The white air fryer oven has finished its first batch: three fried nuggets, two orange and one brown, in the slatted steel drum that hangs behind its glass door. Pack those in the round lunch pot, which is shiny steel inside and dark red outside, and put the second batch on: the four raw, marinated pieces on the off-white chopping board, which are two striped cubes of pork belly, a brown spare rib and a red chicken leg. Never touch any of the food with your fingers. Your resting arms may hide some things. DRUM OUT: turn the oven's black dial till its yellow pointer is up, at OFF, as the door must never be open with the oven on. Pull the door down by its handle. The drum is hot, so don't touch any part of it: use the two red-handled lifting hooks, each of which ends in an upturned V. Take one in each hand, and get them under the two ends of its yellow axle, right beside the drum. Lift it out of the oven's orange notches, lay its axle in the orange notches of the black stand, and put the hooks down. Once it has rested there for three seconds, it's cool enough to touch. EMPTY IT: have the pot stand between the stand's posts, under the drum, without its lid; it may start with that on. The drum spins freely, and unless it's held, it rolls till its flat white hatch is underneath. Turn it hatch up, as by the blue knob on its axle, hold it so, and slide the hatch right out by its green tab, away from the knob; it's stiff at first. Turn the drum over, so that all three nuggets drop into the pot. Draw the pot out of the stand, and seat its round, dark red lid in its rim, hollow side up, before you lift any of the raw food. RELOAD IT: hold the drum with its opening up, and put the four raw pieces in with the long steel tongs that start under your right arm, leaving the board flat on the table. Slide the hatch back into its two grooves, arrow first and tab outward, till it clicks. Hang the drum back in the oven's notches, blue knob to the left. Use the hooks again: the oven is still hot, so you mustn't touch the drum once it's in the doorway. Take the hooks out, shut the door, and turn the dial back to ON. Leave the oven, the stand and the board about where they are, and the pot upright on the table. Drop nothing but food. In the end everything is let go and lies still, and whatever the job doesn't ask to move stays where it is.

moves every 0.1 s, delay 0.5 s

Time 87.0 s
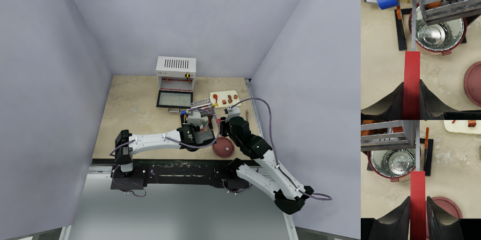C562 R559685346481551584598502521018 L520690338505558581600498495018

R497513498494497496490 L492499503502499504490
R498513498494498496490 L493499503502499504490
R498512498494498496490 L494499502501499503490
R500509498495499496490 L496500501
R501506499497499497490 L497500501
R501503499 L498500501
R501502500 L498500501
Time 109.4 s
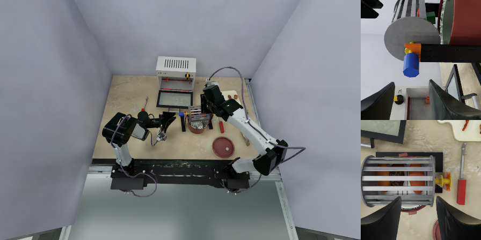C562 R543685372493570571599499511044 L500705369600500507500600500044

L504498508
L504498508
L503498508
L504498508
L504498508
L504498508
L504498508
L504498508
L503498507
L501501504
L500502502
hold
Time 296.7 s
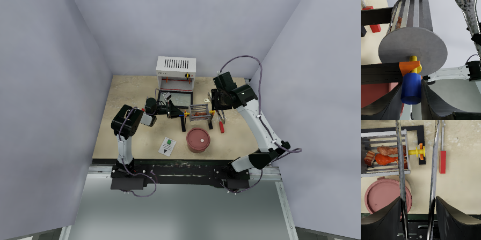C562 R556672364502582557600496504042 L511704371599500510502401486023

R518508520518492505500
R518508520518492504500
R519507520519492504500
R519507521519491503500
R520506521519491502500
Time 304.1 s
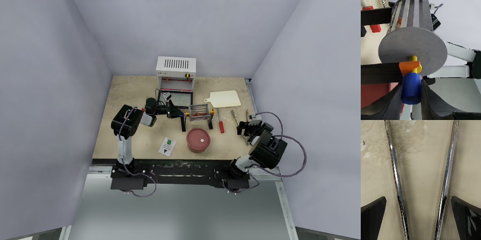C562 R615734368495548588600499506085 L511704371599500510502401486023

R471486490497493497500
R462482489498490496500
R473483493499493496500
R474484492499494496500
R473484492498494496500
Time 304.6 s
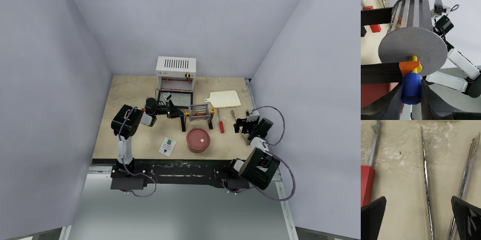C562 R604723367486549586599500517085 L511704371599500510502401486023

R464479491499492496500
R475477495501495496500
R477476496501496497500
R475477495500496497500
R467475494500494497500
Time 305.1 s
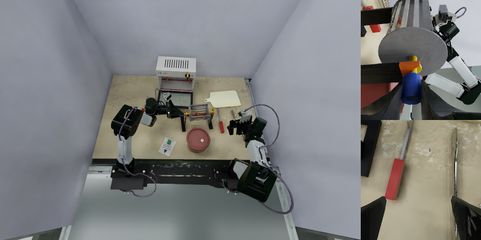C562 R590720362476553581596500529085 L511704371599500510502401486023

R475475497502496498500
R477475497502497498500
R475475496501498498500
R466472495502495498500
R474473498503497499500
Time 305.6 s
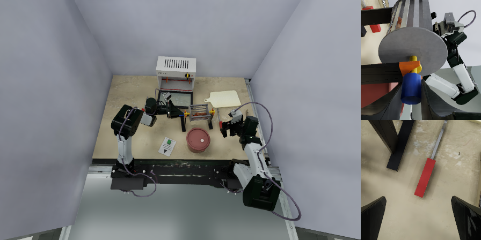C562 R576717358466557575590498543085 L511704371599500510502401486023

R477473499503499499500
R475473498502498499500
R465470496502496499500
R473473499503497500500
R475475500503499500500
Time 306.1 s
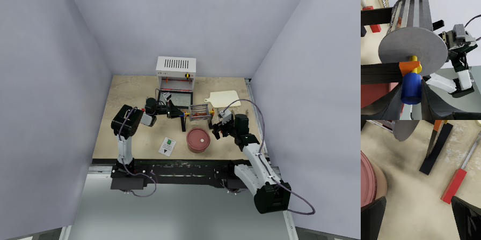C562 R561713354457561567583497556085 L511704371599500510502401486023

R474477499502499500500
R465472497502496500500
R471472500503497501500
R473471501504498502500
R471472500503498501500
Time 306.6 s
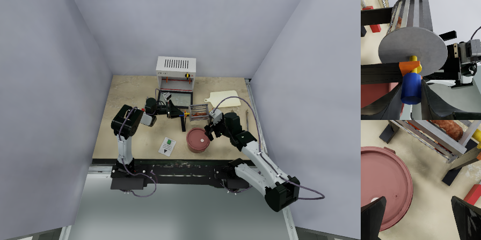C562 R549707350450563560575497566085 L511704371599500510502401486023

R462470497503495501500
R469472499503497502500
R470477499503497502500
R468481498502497502500
R459481495502494502500
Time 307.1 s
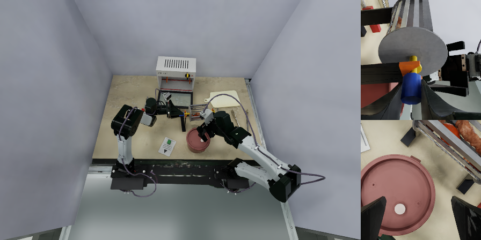C562 R537705346447567552568497573085 L511704371599500510502401486023

R467480498503496503500
R469487500503497504489
R467494501504497504489
R458500498503494504491
R464494501504496506500
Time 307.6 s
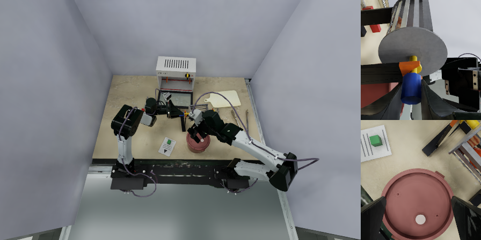C562 R524702343443570544559498581085 L511704371599500510502401486023

R466496505505498508485
R466498507506498509486
R462509504505496509490
R470509503504497507500
R473514501504497506486
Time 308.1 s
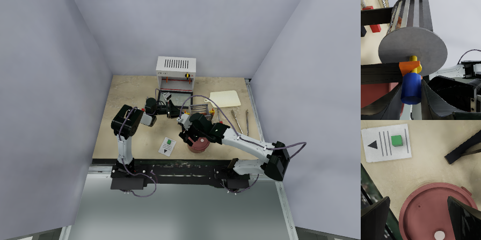C562 R513708337443575533549499587074 L511704371599500510502401486023

R472514501504497507487
R469516500504496507490
R473516500503497506500
R474509504504498507500
R475501507504499508500
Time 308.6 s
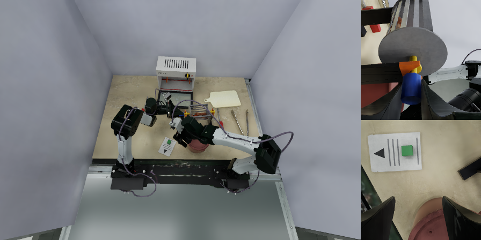C562 R505716337441575530544500590059 L511704371599500510502401486023

R476499508504499508500
R479498506504500507500
R480495506504500507500
R481493505504500507500
R482493506504500507500
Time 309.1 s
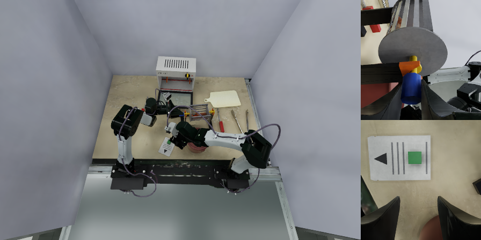C562 R499727336440575527540500591047 L511704371599500510502401486023

R482493506504500507500
R482493506504500506500
R484491505504500506500
R485488504504500506500
R486485505504500507500
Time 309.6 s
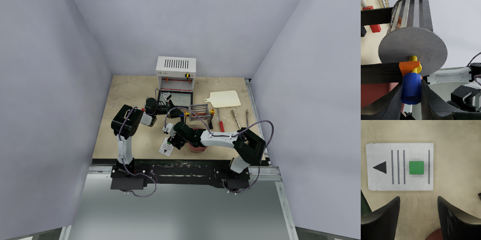C562 R496731337439575526540500592047 L511704371599500510502401486023

R486484505504500507500
R486484505504500507500
R487485505504501506500
R487485505504501506500
R488485505504500506500
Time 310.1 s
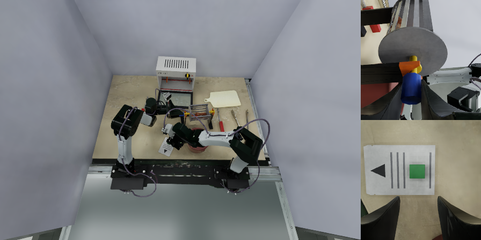C562 R494733337439575526539500592047 L511704371599500510502401486023

R487485505504500506500
R487485505503500506500
R487485505504501506500
R487485505504501506500
R488485505504501506500
R487485505503500506500
R487485505503500506500
R487485505504500506500
R488485505504501506500
R488485506504501506500
R488485505504501506500
R487485505504500506500
R487485505503500506500
R487485505503500506500
R488485505504500506500
R488485506504501506500
R488485506504501506500
R488485505504501506500
R488485505504501506500
R488485505504500506500
R488485505503500506500
R488485505503500506500
R488485505504501506500
R488485506504501506500
R488485506504501506500
R488485505504501506500
R488485505504500506500
R488485505504500506500
R488485505504500506500
R488485505503501506500
R488485505504501506500
R488486505503501506500
R489486504503500506500
R490487505503501505500
R490487504503501505500
R491487504503501505500
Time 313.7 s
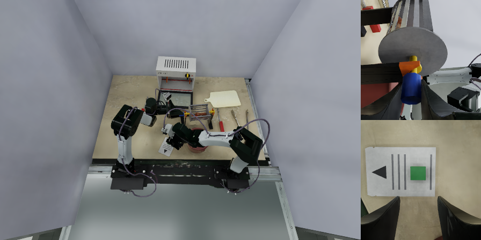C562 R494733337438574526539500592047 L511704371599500510502401486023

R491487504503501505500
R491488504503501505500
R491488504503501505500
R491488504503501504500
R491488503502501504500
R492488503502501504500
R492488504502501504500
R492488504502501504500
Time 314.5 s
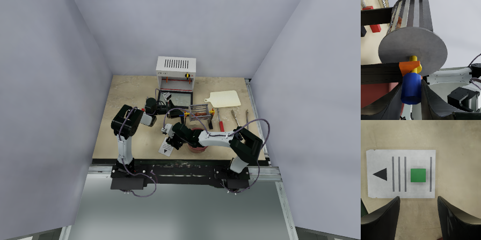C562 R493732337437573526539500592047 L511704371599500510502401486023

R492488504502501504500
R492488504502501504500
R492488503502501504500
R492488504502501504500
R492489504502501504500
R492488504502501504500
R492489503502501504500
R492489504502501504500
R492489504502501504500
R492489504502501504500
R492489504502501504500
R493489504502501504500
R493490503502500503500
R495492502502500503500
R497493502
R498495501
R499495501
R499495501
R499496501
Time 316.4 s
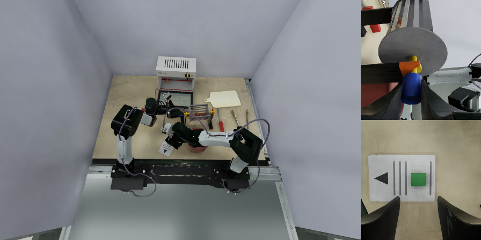C562 R491731338436572527539500592047 L511704371599500510502401486023

R499495501
R499496501
R499496501
R499496501
R499496501
R499496501
R500496501
R500496501
R500496501
R500496501
R500496501
R500497500
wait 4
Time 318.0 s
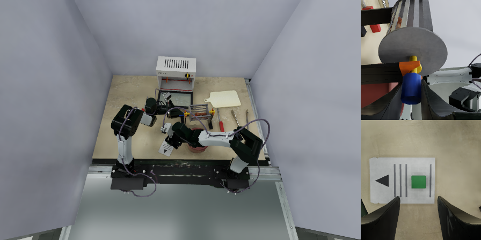C562 R491730338435571528539500592047 L511704371599500510502401486023

R498508502
R495514503
R493520504
R494527504
R496525502499501497500
R497522502499501497500
R497519502
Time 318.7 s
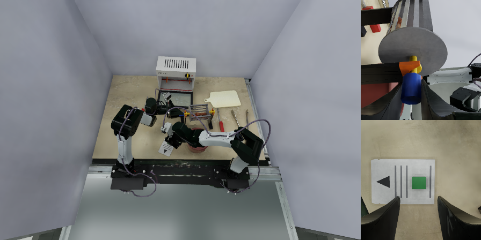C562 R490729338434569528539500592047 L511704371599500510502401486023

R497519502
R498517501
R498515501
R497515501
R497517502
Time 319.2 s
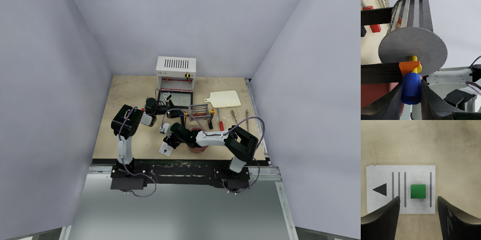C562 R488734339434569529539499592047 L511704371599500510502401486023

R497518502
R498515501
R499511501
R499508501
R499508501
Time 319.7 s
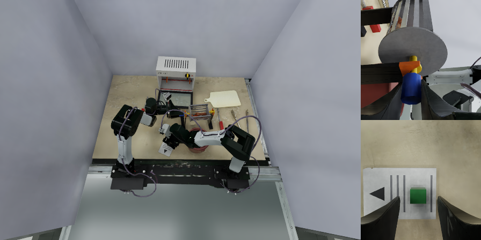C562 R487736340434569529539499592047 L511704371599500510502401486023

R500509501
R500509500
R500509500
R500509500
R500509500
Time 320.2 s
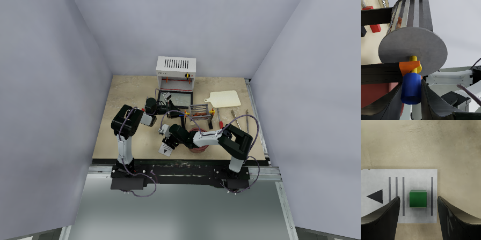C562 R486738340434569529539499592047 L511704371599500510502401486023

R500509500
R501508500
R501506500
R500502501
hold
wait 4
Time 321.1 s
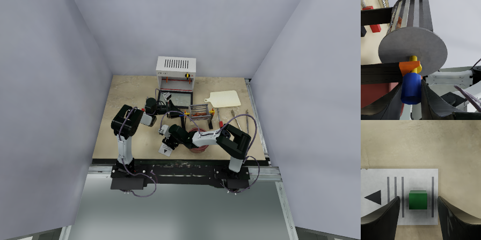C562 R486740340435570528539499592047 L511704371599500510502401486023

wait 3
R501500500500500500460
R501500500500500500460
R501500500500500500465
R501500500500500500479
R501500500500500500479
R501500500500500500479
R501486500
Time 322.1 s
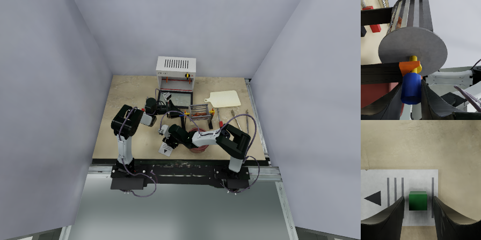C562 R486740340435570528539499592029 L511704371599500510502401486023

R501471500
R503455502500501500490
R505440504501502501490
R512430506501504501490
R521429506500506499490
R529433505498508497490
R535436506497509496490
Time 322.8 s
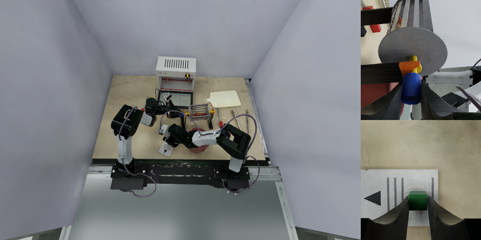C562 R486739340436571528539499592022 L511704371599500510502401486023

R541441508497511495490
R546445509497512494490
R554451512496515494490
R559455514496517495490
R560467514496518495490
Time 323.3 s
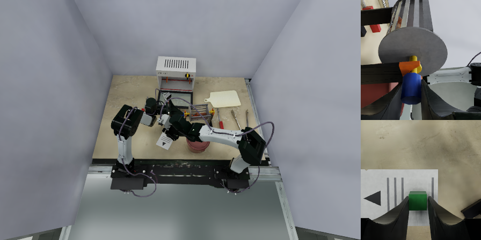C562 R487711343433566533544499590022 L511704371599500510502401486023

R557475512497517495490
R553481510497516496490
R550484510497515496490
R550482512498516498490
R549480512499516498490
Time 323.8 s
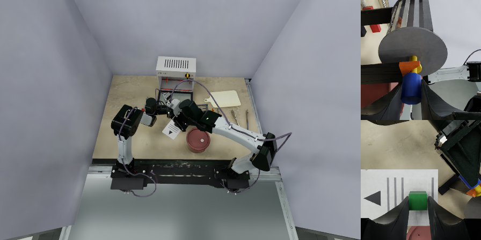C562 R501689351440567544558499581022 L511704371599500510502401486023

R548479512499516499490
R548478512499515499490
R547479512499515499490
R548480511499515499490
R547481510499515499490
